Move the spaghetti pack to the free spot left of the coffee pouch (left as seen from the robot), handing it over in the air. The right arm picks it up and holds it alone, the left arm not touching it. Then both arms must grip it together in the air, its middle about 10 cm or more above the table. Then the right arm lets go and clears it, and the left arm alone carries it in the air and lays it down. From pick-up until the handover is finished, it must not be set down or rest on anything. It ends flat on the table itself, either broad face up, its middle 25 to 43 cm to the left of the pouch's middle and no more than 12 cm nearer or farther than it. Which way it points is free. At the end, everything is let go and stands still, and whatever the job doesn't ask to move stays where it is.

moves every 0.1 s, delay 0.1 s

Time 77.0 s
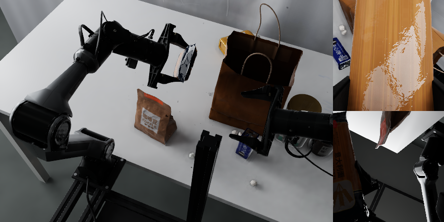C554 R542662365419537545469538413099 L512662407578560519530437571078

L468518532513503516490
L466519529511503516490
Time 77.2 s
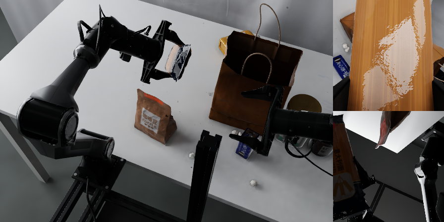C554 R542662365419537545469538413099 L506665413572565524538434565078

L464520526510503515490
L462520524509503515490
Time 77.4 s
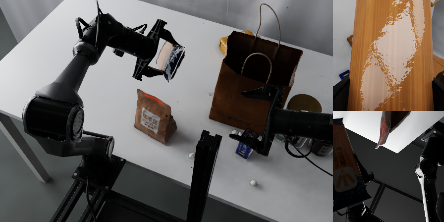C554 R542662365419537545469538413099 L502667416568568525543434561078

L461520522508503515490
L461521521507503515490
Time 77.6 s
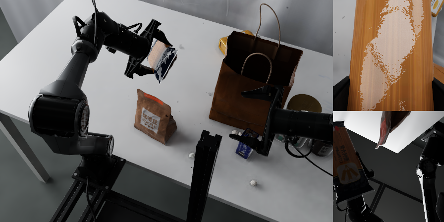C554 R542662365419537545469538413099 L496670419564572528549434557078

L460521519506503515490
L460522518506503515490
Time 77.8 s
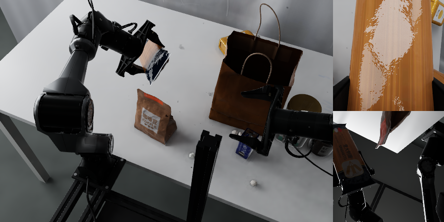C554 R542662365419537545469538413099 L488673423557576530557437553078

L459522517506504514490
L459523517506504514490
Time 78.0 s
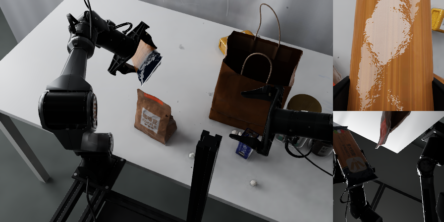C554 R542662365419537545469538413099 L484675425553579532561439550078

L458524515505504514490
L458526514504504514490
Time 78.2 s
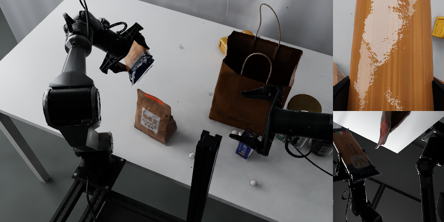C554 R542662365419537545469538413099 L476679428548581533568442545078

L457526514505504514490
L457526515506503514490
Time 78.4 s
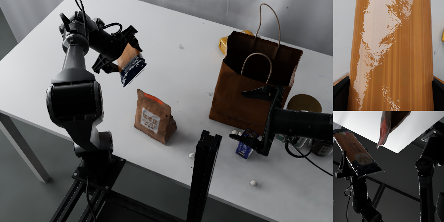C554 R542662365419537545469538413099 L470682430543584534573446542078

L456526514506504514490
L456526513506504514490
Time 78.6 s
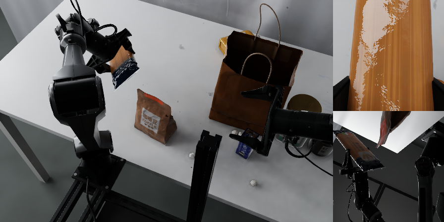C554 R542662365419537545469538413099 L464685432538585537577449538078

L456526512506505514490
L456526511506505515490
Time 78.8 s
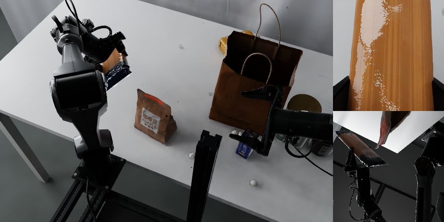C554 R542662365419537545469538413099 L459687433535586538580452535078

L455526510507505515490
L455526509507505516490
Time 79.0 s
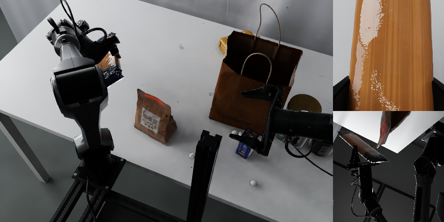C554 R542662365419537545469538413099 L451692435528587541586458529078

L455527508506506516490
L456527507506506516490
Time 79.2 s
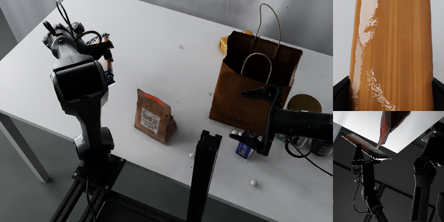C554 R542662365419537545469538413099 L446694436524587543589463525078

L457527506506505517490
L457527504505505517490
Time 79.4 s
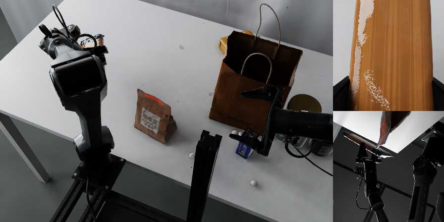C554 R542662365419537545469538413099 L440698438519587545593469520078

L458529502504505517490
L458530500503504517490
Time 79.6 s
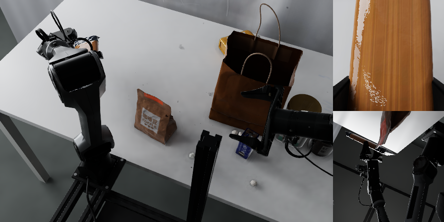C554 R542662365419537545469538413099 L432703439511587548597479515078

L463535497502504515490
L466538495501503514490
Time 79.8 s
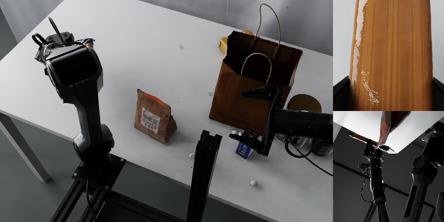C554 R542662365419537545469538413099 L427708439506586550599487511078

L475540494500502511490
L482540493499500508490
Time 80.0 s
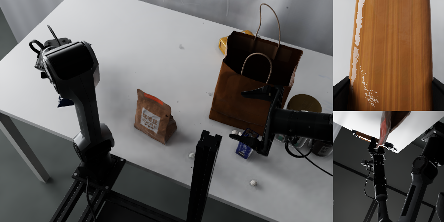C554 R542662365419537545469538413099 L424712439503586551599492509078

L488538492498499505490
L491536491497499503490
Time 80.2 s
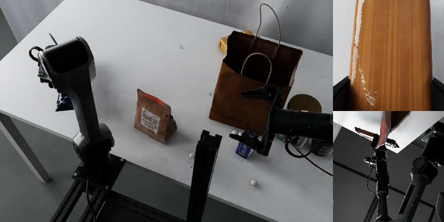C554 R542662365419537545469538413099 L421719439499586551600496509078

L494530491497499502490
L496524490497499501490
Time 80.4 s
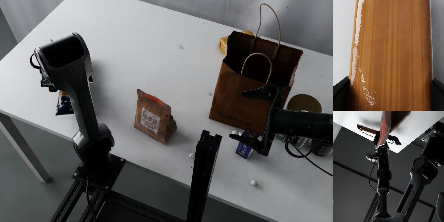C554 R542662365419537545469538413099 L420723438497586551600498509078

L498516491
L501511491
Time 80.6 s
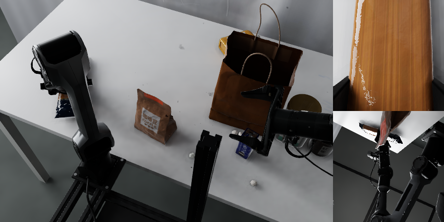C554 R542662365419537545469538413099 L418725438495586551600500510078

L502510490497499499523
L502510490496499499523
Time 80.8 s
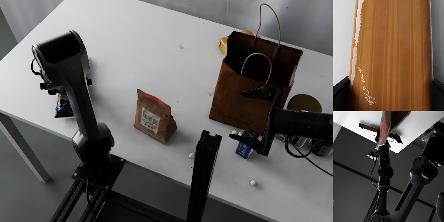C554 R542662365419537545469538413099 L418725438495586551600500510079

L503510490496500499518
L503510490496500499500
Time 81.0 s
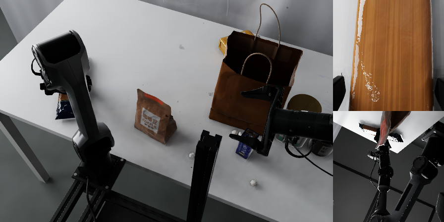C554 R542662365419537545469538413099 L418725438494586551599500511098

L504509490497501499500
L504509491497501499500
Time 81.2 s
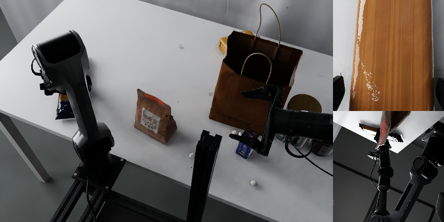C554 R542662365419537545469538413099 L418726438494586551599500511099

L503507493
L502498497
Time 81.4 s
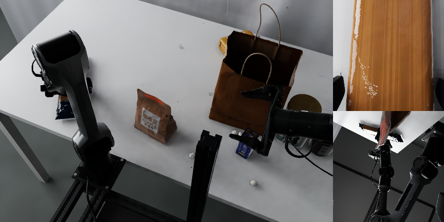C554 R542662365419537545469538413099 L419727436495587550599500510099

L501490499500500499500
L502479500
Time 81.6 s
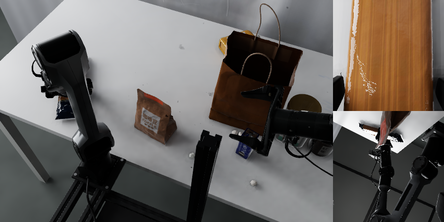C554 R542662365419537545469538413099 L419727435496588548599499510099

L501468502502501499500
L502464502503501499500
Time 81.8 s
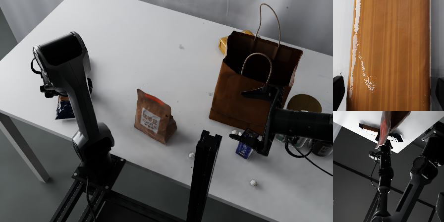C554 R542662365419537545469538413099 L419724435495587548599499511099

L502467500
L502472499
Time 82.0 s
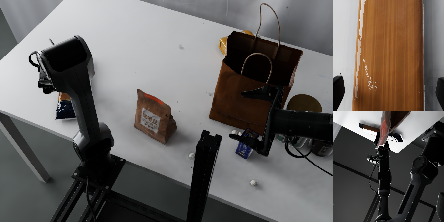C554 R542662365419537545469538413099 L419719435496587549600499510099

L501478500
L500481500500500500500
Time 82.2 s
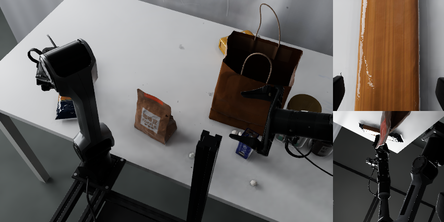C554 R542662365419537545469538413099 L419714435496587550600499510099

L500483500
L500484500
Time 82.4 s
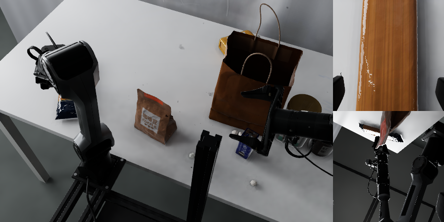C554 R542662365419537545469538413099 L419713434496587549599499510099

L500485500
L500485500
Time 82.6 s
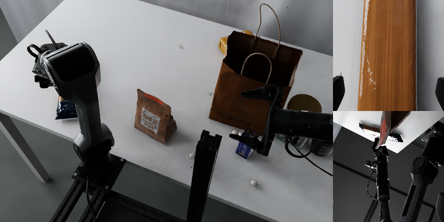C554 R542662365419537545469538413099 L419711434496587549599499510099

L499485500
L499486500501500500500
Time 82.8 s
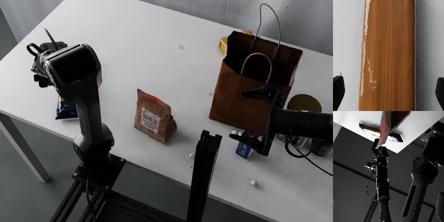C554 R542662365419537545469538413099 L419710434496587549599499510099

L500489501
L500492502
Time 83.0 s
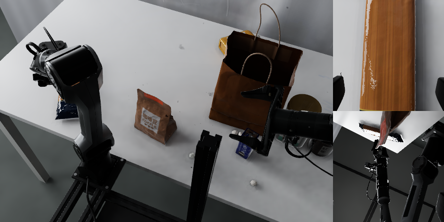C554 R542662365419537545469538413099 L419709433497587548599498510099

L500493502
L500493503
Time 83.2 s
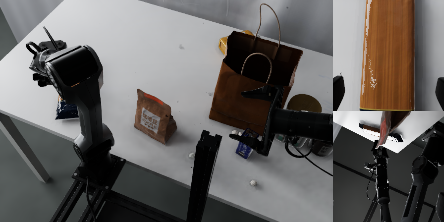C554 R542662365419537545469538413099 L419709433497587548599498510099

L500493503
L500495502
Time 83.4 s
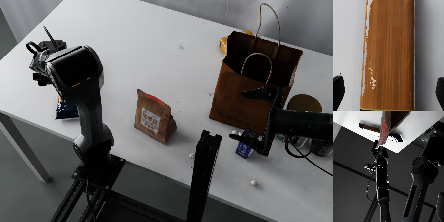C554 R542662365419537545469538413099 L419708434496587549599498510099

L500497501
hold
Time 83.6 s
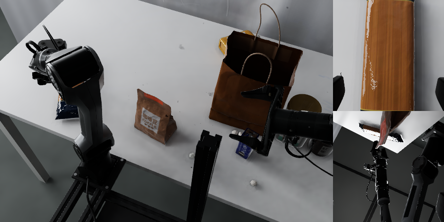C554 R542662365419537545469538413099 L419707434496587549599498510099

hold
hold
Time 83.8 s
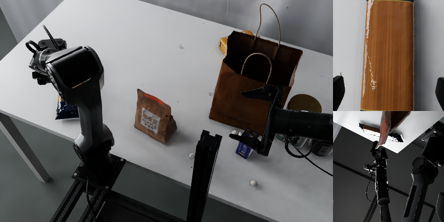C554 R542662365419537545469538413099 L419707434496587549599498510099

hold
hold
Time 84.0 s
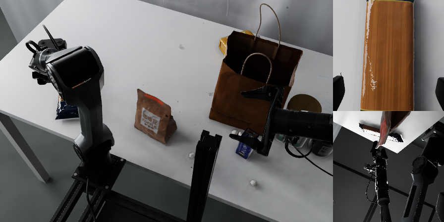C554 R542662365419537545469538413099 L419707434496587549599498510099

hold
hold
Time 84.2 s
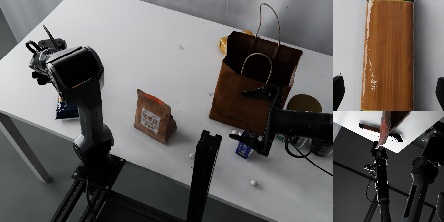C554 R542662365419537545469538413099 L419707434496587550599498510099

hold
hold
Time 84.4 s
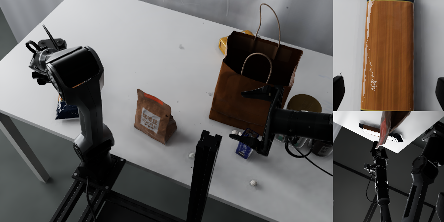C554 R542662365419537545469538413099 L419707434496587550599498510099

hold
hold
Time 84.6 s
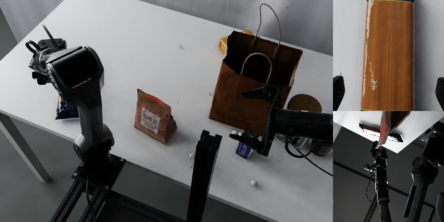C554 R542662365419537545469538413099 L419707434496587550599498510099

hold
hold
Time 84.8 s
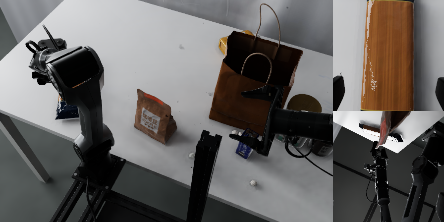C554 R542662365419537545469538413099 L419707434496587550599498510099

done
